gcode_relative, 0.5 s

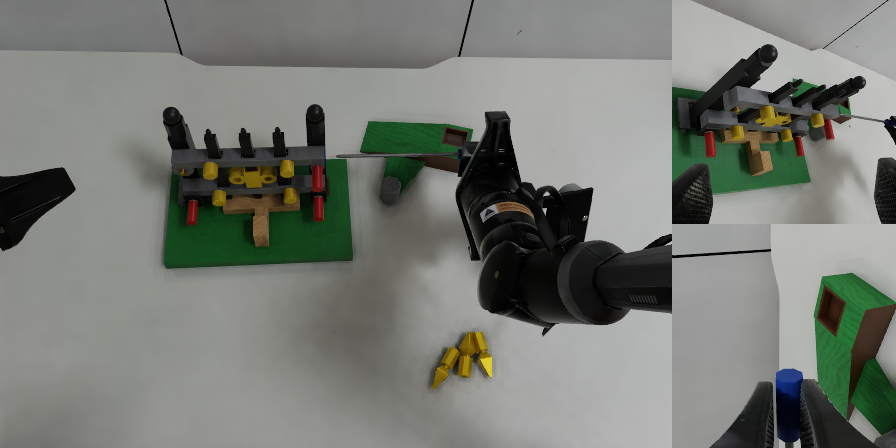R 400 -164 119, 88 3 -47, -47 -1 -88, 10. L 274 237 250, 71 -55 -44, -16 -73 66, 68. Camera 11 -14 700, 47 0 -89, 1 -100 0

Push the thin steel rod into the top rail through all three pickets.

T1 G91 G1 X0.7 Y10.1 Z1.5 A0.0 B0.0 C0.0 S0.0
T2 G91 G1 X0.0 Y0.0 Z0.0 A0.0 B0.0 C0.0 S68.8
